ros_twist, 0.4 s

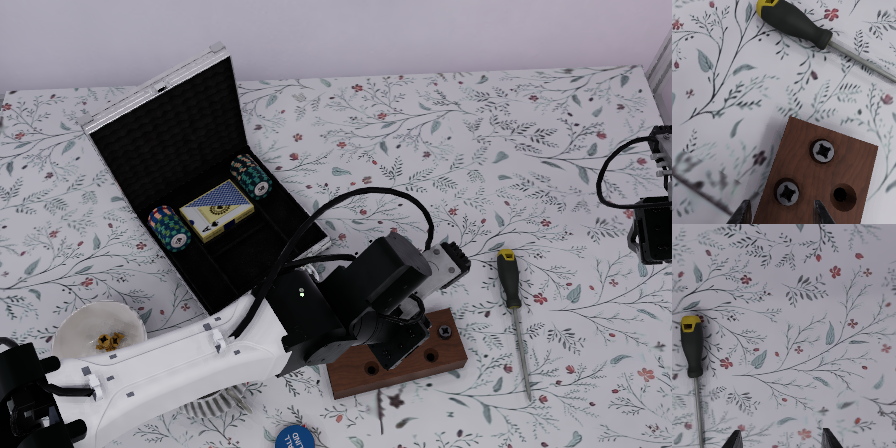R 344 -378 175, 33 0 -94, 1 -100 0, 44. L 297 -104 87, 31 -51 -80, -86 -51 0, 32. Camera 17 -18 811, 50 1 -87, -3 -100 -2

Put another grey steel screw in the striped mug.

right_twist: {linear: {x: 0.000, y: 0.000, z: 0.000}, angular: {x: 0.00, y: 0.00, z: 0.00}}
right_gripper: {position: 0.045}
left_twist: {linear: {x: -0.003, y: 0.003, z: -0.069}, angular: {x: 0.01, y: 0.00, z: 0.00}}
left_gripper: {position: 0.033}
